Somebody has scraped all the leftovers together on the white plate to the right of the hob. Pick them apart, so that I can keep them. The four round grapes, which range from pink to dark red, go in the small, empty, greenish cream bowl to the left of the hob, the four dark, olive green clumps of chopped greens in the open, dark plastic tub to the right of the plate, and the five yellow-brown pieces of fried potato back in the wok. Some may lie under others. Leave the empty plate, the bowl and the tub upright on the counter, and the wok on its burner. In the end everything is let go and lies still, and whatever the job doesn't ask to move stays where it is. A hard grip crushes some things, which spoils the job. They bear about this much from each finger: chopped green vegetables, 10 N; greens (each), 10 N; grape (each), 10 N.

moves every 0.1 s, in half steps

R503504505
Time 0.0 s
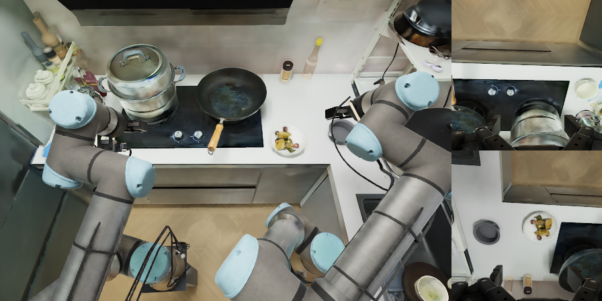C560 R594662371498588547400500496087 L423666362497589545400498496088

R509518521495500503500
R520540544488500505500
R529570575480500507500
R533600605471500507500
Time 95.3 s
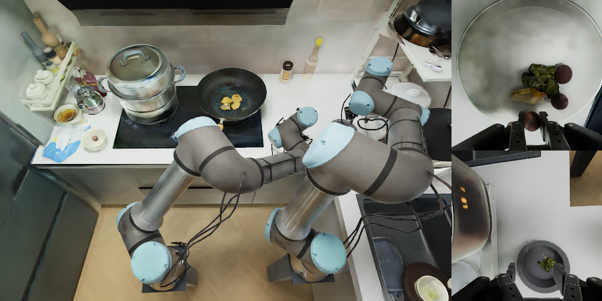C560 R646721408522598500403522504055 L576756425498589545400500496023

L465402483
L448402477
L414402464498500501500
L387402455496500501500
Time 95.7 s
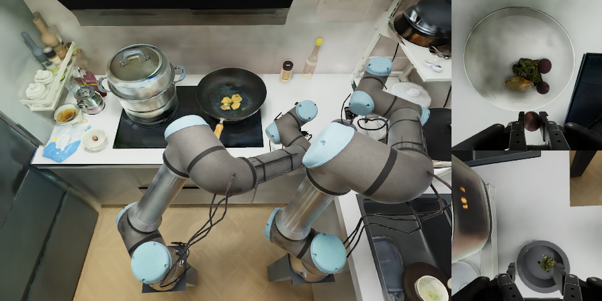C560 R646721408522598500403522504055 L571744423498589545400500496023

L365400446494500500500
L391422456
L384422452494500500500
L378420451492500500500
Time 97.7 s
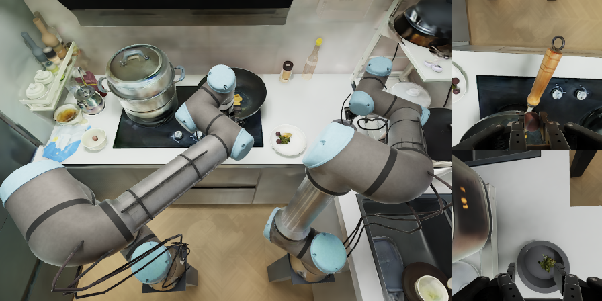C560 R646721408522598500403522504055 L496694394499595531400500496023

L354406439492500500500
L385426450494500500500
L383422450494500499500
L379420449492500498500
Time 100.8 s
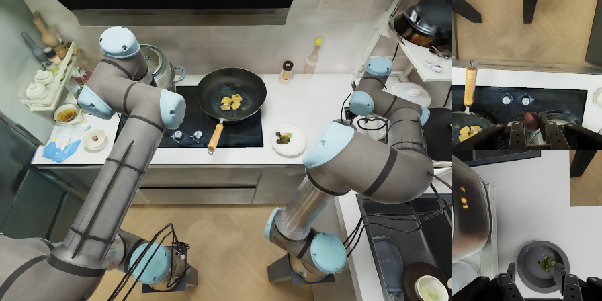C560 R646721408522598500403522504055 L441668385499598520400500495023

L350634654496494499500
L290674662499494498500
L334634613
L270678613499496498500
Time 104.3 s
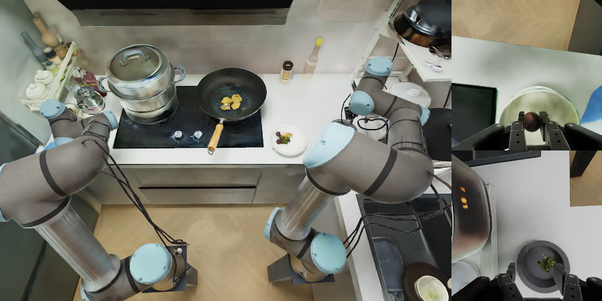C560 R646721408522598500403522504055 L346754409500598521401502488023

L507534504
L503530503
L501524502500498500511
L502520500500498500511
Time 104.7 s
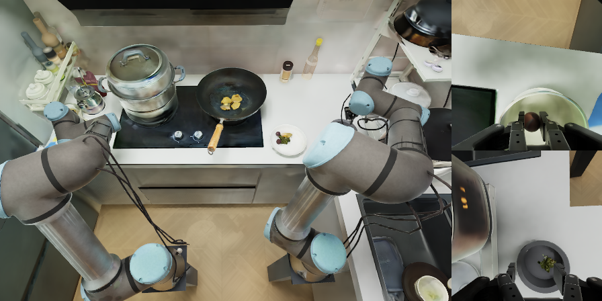C560 R646721408522598500403522504055 L346757409500598521401502488023

L502512500500498500511
L500506498500500502511
L501458488500500502507
L501412478
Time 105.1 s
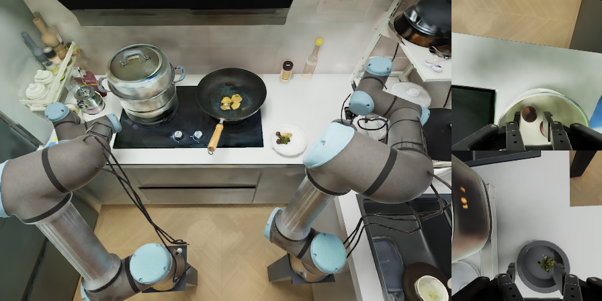C560 R646721408522598500403522504055 L346757409499598521401502487034

L525378473
L549358471
L584364469498494500507
L614376467497486497507
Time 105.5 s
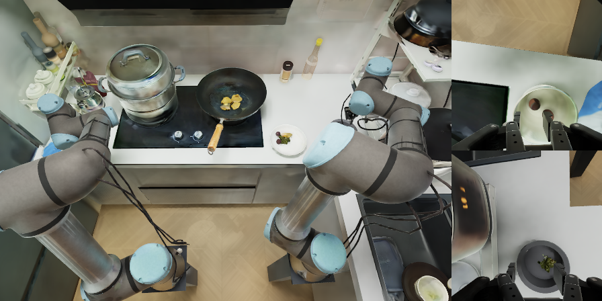C560 R646721408522598500403522504055 L351742406499598521401502487034

L635388462495480497507
L648394461493476496507
L615422467494480499500
L617424468494480499500
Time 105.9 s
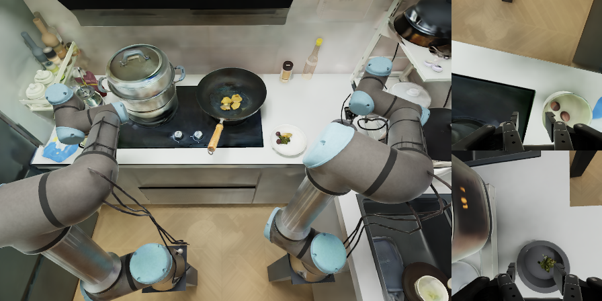C560 R646721408522598500403522504055 L367729402499598518402503478041

L622424467494480499500
L635416464494476499500
L646410460492474498500
L653406458492474498500
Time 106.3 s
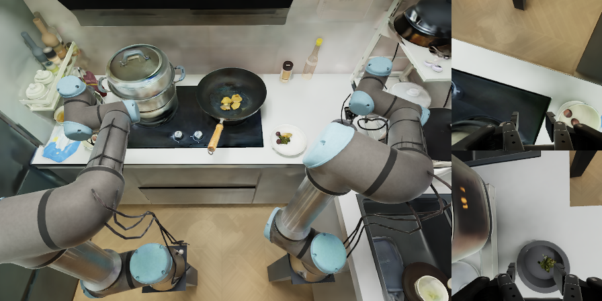C560 R646721408522598500403522504055 L383719399498599516405503469041

L617428468494480499500
L618428466494480499500
L622426467495478497500
L633418463495476497500
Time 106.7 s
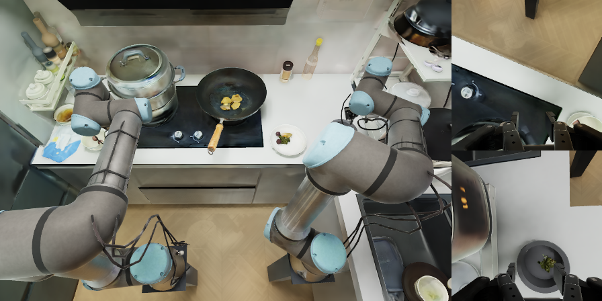C560 R646721408522598500403522504055 L398710395498599513408503461041

L646410462493474496500
L652402462492474498500
L617424469494480499500
L617424468494480499500
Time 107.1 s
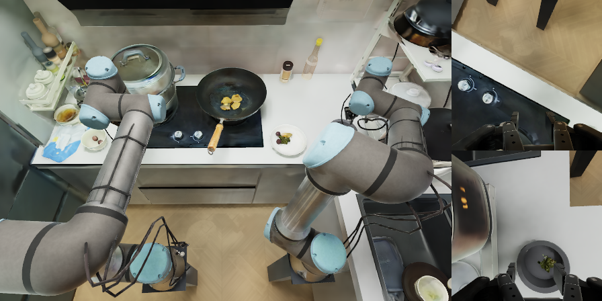C560 R646721408522598500403522504055 L415699391498599510413503451041

L620422466494478499500
L632414465494476499500
L646408462494474499500
L652404462494474499500
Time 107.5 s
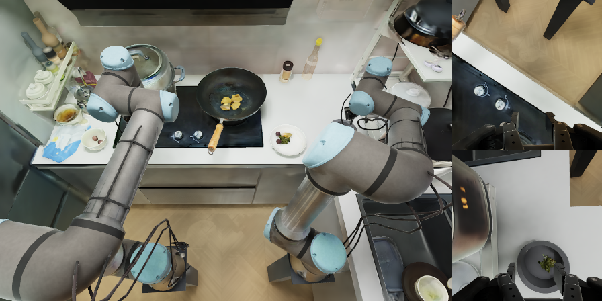C560 R646721408522598500403522504055 L431690387498600507418502443041

L617426469496480499500
L617424468495480497500
L620422466495478497500
L632414465495476497500
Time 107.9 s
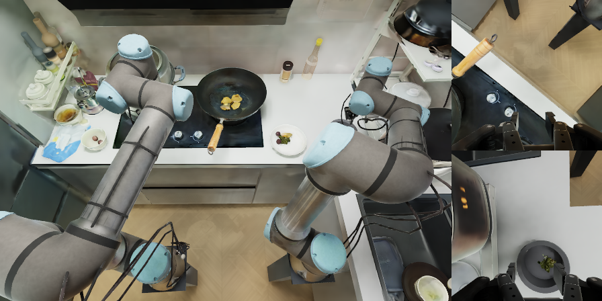C560 R646721408522598500403522504055 L446680383498600505423502436041

L646408462495474497500
L652404460493474496500
L617426468494480499500
L619426468494480499500
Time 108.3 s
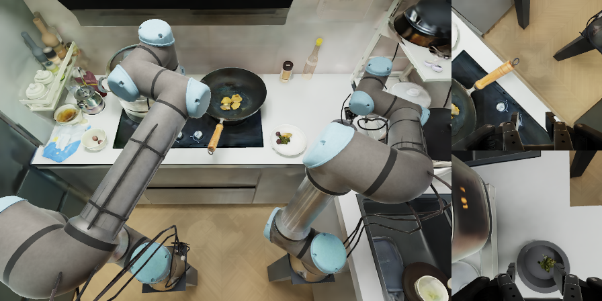C560 R646721408522598500403522504055 L463669379499600502430501428041

L623424469494478499500
L597440475496482499500
L570456483496488499500
L540474487498492500500
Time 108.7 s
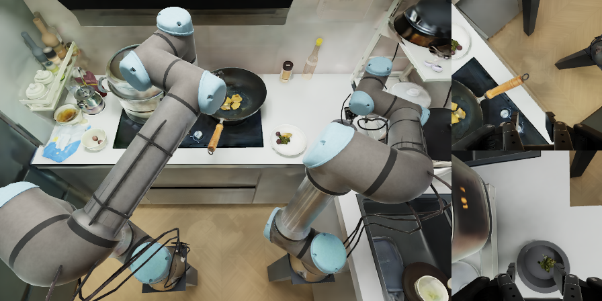C560 R646721408522598500403522504055 L474662376500600500436500423041

L520488493
L509494496
L504498499
hold
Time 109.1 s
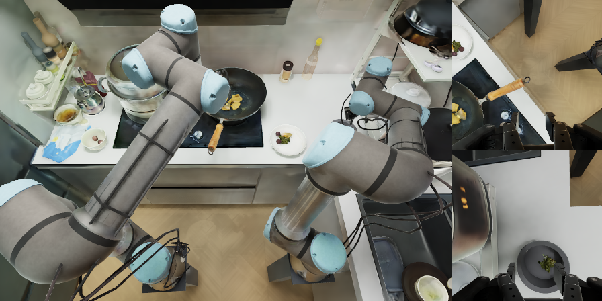C560 R646721408522598500403522504055 L476661375500600500437500422041

hold
L512508511
L543526542
L594558585
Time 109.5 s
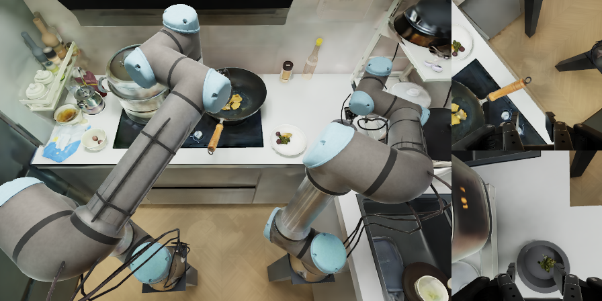C560 R646721408522598500403522504055 L478662377500600500437500422041

L657600632
L638590615
L683632641
L641604605
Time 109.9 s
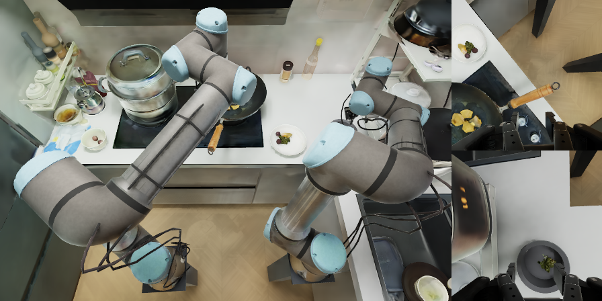C560 R646721408522598500403522504055 L496673392500600500437500422041

L687654627
L645622596
L692678614
L650642585
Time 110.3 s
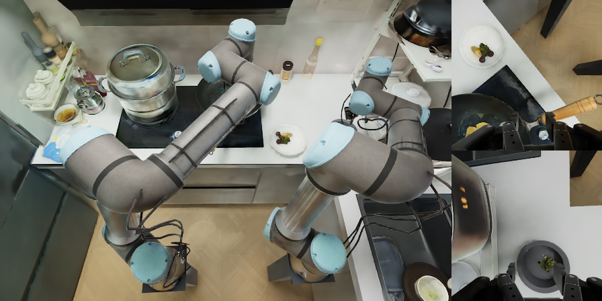C560 R646721408522598500403522504055 L516690405500600500437500422041

L691698595
L646658569
L678708573
L633664552
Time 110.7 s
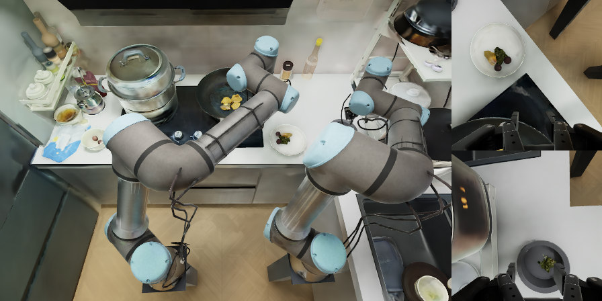C560 R646721408522598500403522504055 L536711415500600500437500422041

L656704551
L661724542
L626682532
L616678523
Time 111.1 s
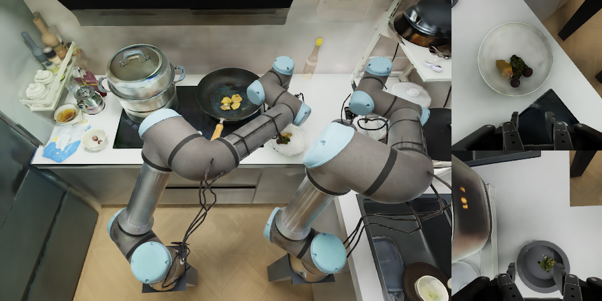C560 R646721408522598500403522504055 L554735420500600500437500422041

L587640514
L560600509
L536564505
L518536502
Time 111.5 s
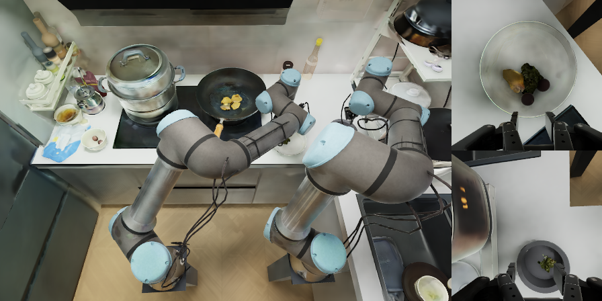C560 R646721408522598500403522504055 L563748421500600500437500422041

L508518502
L503508503
L501504502
hold
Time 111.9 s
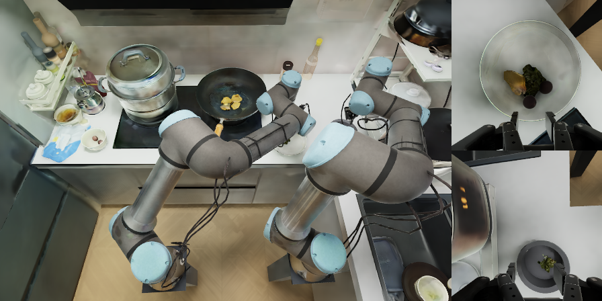C560 R646721408522598500403522504055 L564750421500600500437500422041

hold
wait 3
L505504495508500510492
L513510489517500521492
L514512487517500521492
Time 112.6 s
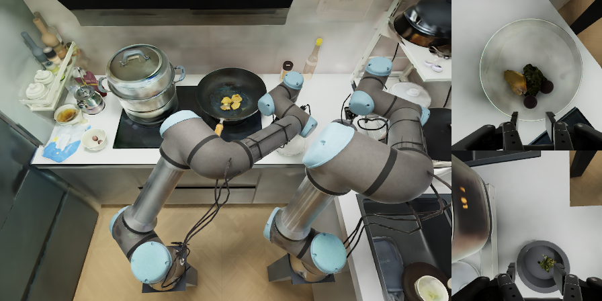C560 R646721408522598500403522504055 L564750421497600503437500423040

L519518482522500528490
L519522480525500531495
L516520484522500528500
L516526485525500531500
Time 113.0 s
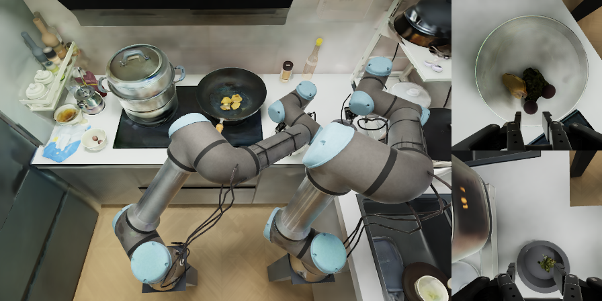C560 R646721408522598500403522504055 L566752419485598512437500423032

L514530487527500533500
L511524490522500528500
L505526495516500520500
L498530500510500511500
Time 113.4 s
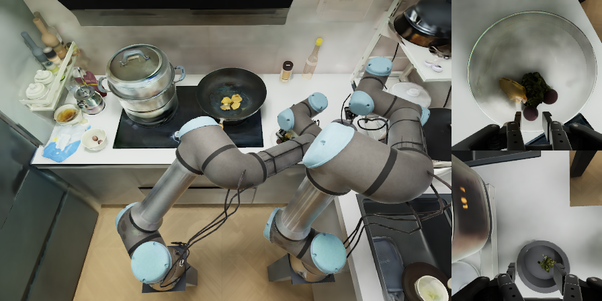C560 R646721408522598500403522504055 L568755418474594521437500423033

L493534504505500505500
L490536506
L490536506
L490532506
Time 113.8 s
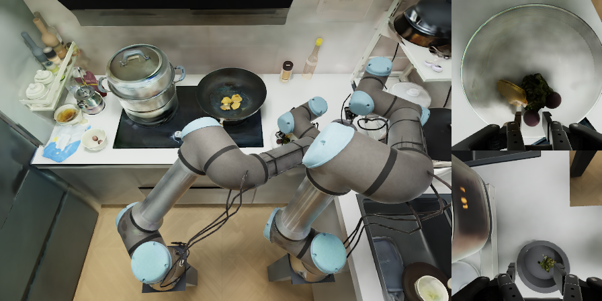C560 R646721408522598500403522504055 L567759419472593523437500423033

L491524504
L493518502
L496512501
L496508501
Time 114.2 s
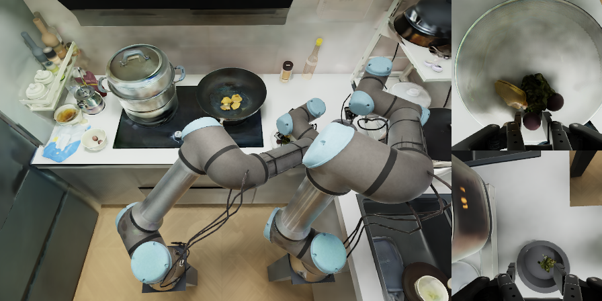C560 R646721408522598500403522504055 L566761419472593523437500423033

L498506501500500500489
L498504501500500500489
L500502502500500500489
hold
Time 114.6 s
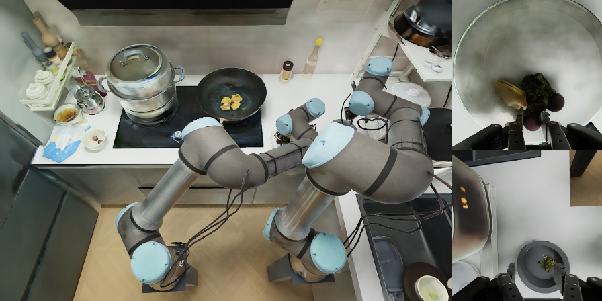C560 R646721408522598500403522504055 L566762420472593523437500423025

L504488499500500500494
L507478496
L507460496
L507446496
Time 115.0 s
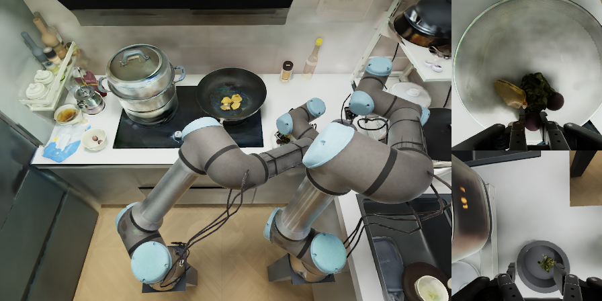C560 R646721408522598500403522504055 L566761419472593523437500423022

L500422494
L490404491
L471398484
L451398480
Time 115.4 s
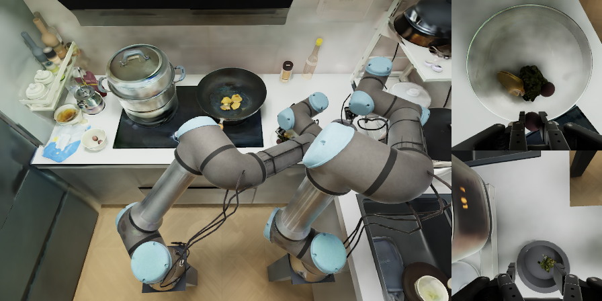C560 R646721408522598500403522504055 L565751418472593523437500423022

L418398467499504498500
L388398460499510498500
L368394450497514495500
L393418459497512495500
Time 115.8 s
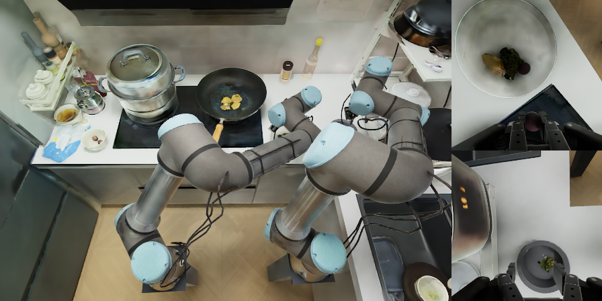C560 R646721408522598500403522504055 L553739414474594523434500425022

L387418457497514495500
L382416454497514495500
L368408450497516495500
L355400445498518493500
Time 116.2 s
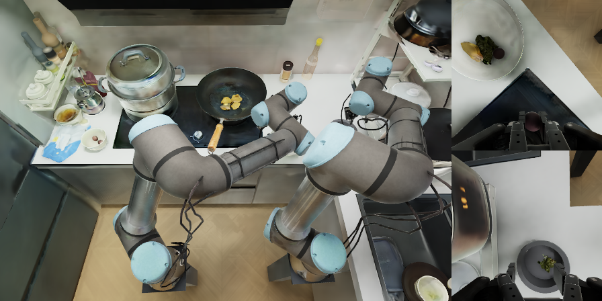C560 R646721408522598500403522504055 L539729409477594523430500429022

L387422457497514495500
L384420454498516493500
L380418453498516493500
L366408450498518493500
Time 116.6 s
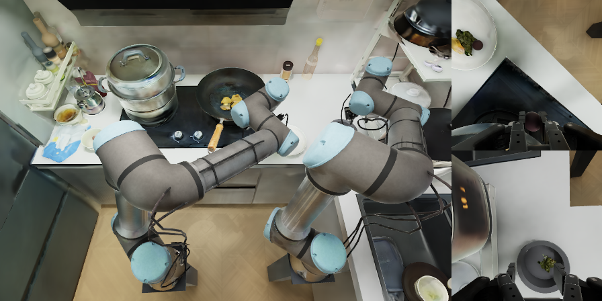C560 R646721408522598500403522504055 L524719404480595524425501434022

L355400445498518493500
L387422457497514495500
L384422454497514495500
L380420453497516495500
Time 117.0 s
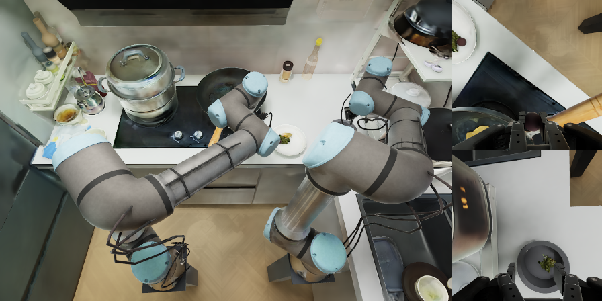C560 R646721408522598500403522504055 L509709398484596524421502439022

L367410448495518495500
L355402443496518493500
L386422455497514495500
L384420454497514495500
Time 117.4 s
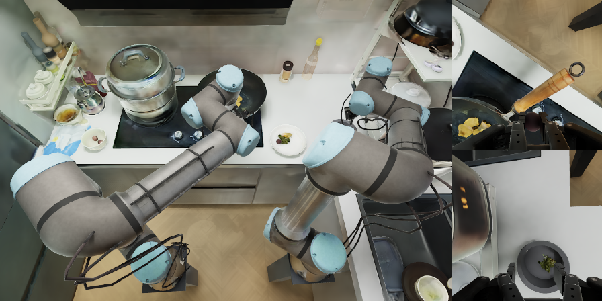C560 R646721408522598500403522504055 L493699392488597523417503444022

L378418453497516495500
L367410448497518495500
L355402443498518493500
L386424455497514495500
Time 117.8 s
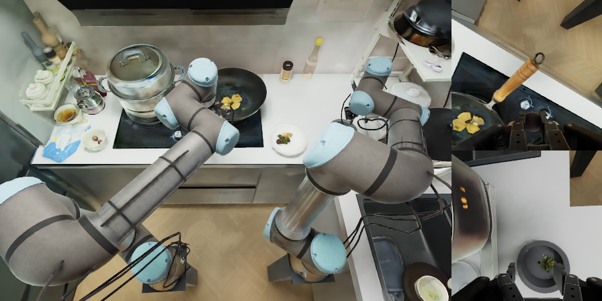C560 R646721408522598500403522504055 L478689387491597523413504450022

L384422452497514495500
L380420451497516495500
L367410448498518493500
L355400443498518493500
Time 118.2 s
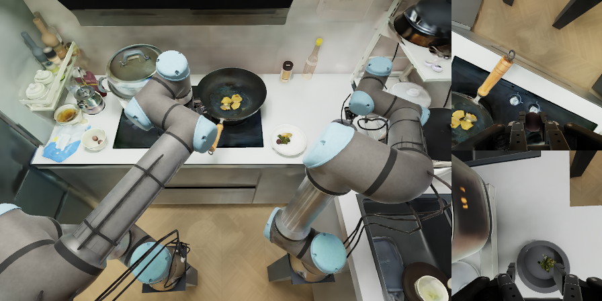C560 R646721408522598500403522504055 L463679381495597522410505456022

L387420455498514493500
L384418452498514493500
L418440465499510496500
L444458476499508498500
